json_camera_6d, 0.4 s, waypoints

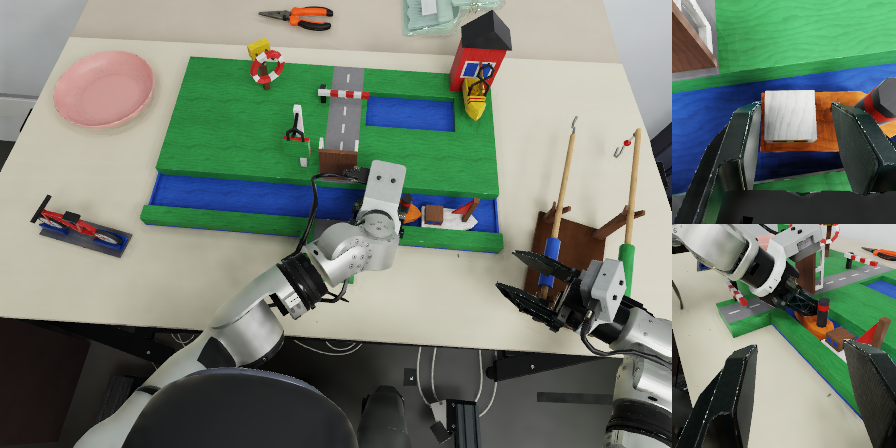R 230 62 553, -82 -46 34, 57 -74 35, 47. L 74 -35 696, 16 -38 91, 97 21 -9, 40. Camera 660, 0 -42 -91
{"right": {"position": [0.230, 0.062, 0.553], "rotation": [-0.091, -0.482, -0.872, 0.568, -0.744, 0.352], "gripper": 0.047}, "left": {"position": [0.074, -0.035, 0.696], "rotation": [0.161, -0.902, -0.400, 0.974, 0.212, -0.085], "gripper": 0.040}}

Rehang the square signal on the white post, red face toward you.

{"right": {"position": [0.230, 0.062, 0.553], "rotation": [-0.090, -0.480, -0.873, 0.568, -0.744, 0.351], "gripper": 0.048}, "left": {"position": [0.067, -0.043, 0.668], "rotation": [0.144, -0.893, -0.427, 0.975, 0.202, -0.093], "gripper": 0.040}}
